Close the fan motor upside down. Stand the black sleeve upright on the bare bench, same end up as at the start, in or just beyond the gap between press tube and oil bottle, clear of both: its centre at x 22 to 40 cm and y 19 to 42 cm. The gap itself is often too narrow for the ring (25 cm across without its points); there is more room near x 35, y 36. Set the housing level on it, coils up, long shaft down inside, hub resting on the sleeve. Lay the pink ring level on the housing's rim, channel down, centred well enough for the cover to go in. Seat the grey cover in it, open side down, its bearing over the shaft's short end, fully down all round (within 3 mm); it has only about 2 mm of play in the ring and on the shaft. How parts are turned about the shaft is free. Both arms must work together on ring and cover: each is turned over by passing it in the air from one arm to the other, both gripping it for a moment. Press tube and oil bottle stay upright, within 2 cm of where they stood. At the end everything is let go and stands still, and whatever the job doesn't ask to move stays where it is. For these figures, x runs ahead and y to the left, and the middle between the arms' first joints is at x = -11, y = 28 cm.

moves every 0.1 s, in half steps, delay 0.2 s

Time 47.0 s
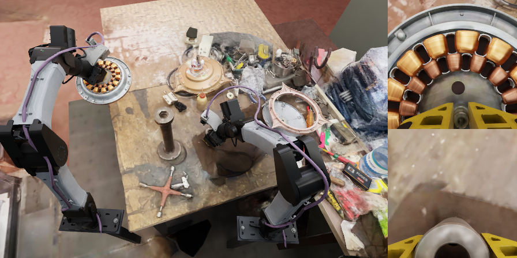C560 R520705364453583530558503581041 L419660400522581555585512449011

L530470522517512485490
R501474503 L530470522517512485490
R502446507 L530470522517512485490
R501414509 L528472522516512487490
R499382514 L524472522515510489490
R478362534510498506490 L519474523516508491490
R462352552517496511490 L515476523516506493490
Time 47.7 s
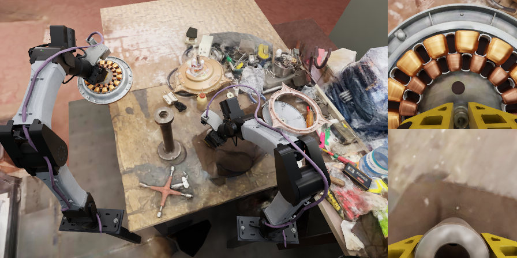C560 R521704362458587525559506580041 L421659400525580555584510447011

R440372565518494514490 L515480521516506493490
R425402570516492513490 L515480523516506493490
R432434559511494511490 L515480523514506492490
R430446558509494510490 L515480523516506493490
R428438562511494511490 L515480523516506493490
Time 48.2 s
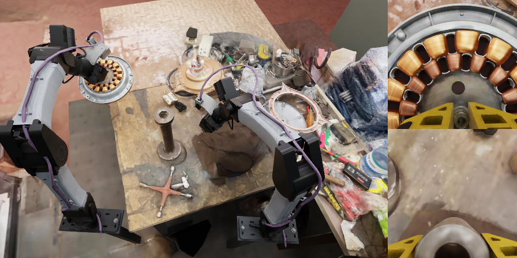C560 R514690370457587526557504582041 L421659400526579555584510447011

R428428568516494513490 L515480521516506493490
R421428570520494514490 L515480523516506493490
R419432565518494514490 L515480523516506493490
R427438555516494513490 L515480523516506493490
R421444553516494515490 L515480523514506492490
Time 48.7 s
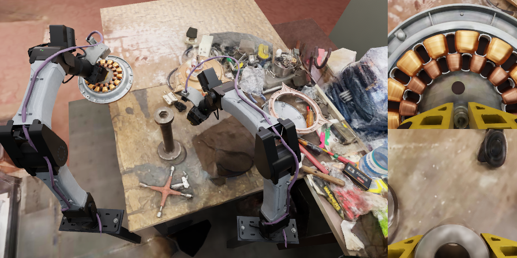C560 R502691379458588522554505584041 L421659400526579555584509447011

R420448550514494514490 L515480523516506493490
R425446548516496515490 L513480522516506493490
R420446550518496515490 L511480521515504495490
R417446547516496515490 L510480523515504495490
R418444551516496515490 L510480523515504495490
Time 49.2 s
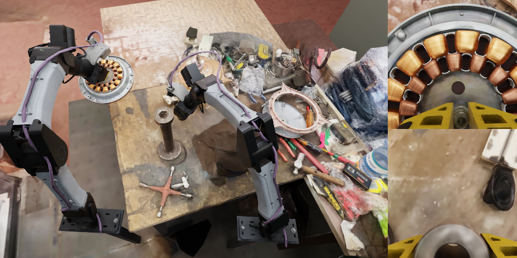C560 R489695386457588520551506586041 L421659400527579555584509446011

R423446547518496515490 L510480523515504495490
R447452531514496514490 L510480523515504495490
R465456523512498513490 L510480523515504495490
R477458521514498514490 L508480523514504497490
R480456522515498517490 L508482523514502497490
